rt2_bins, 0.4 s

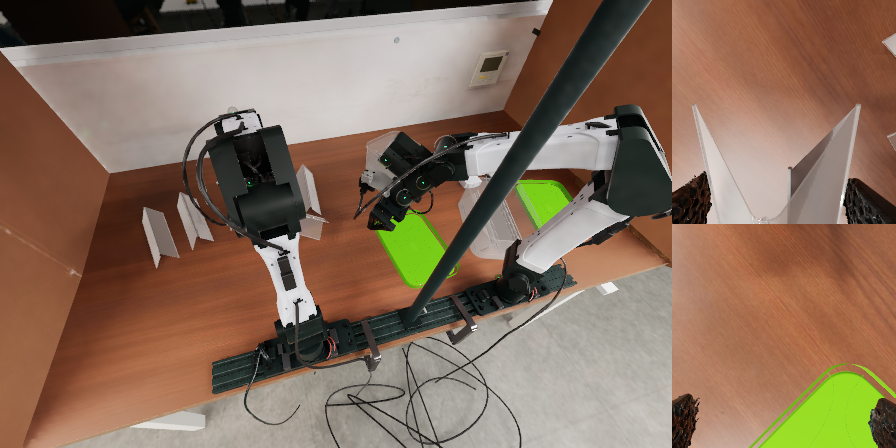R 240 10 128, 29 35 -89, 75 -66 -2, 82. L 326 280 118, -6 -1 -100, 81 -59 -4, 61. Camera -168 234 667, 59 -16 -79, -26 -96 0

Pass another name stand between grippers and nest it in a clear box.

0 134 148 127 129 124 144 21 133 109 130 129 127 135 92
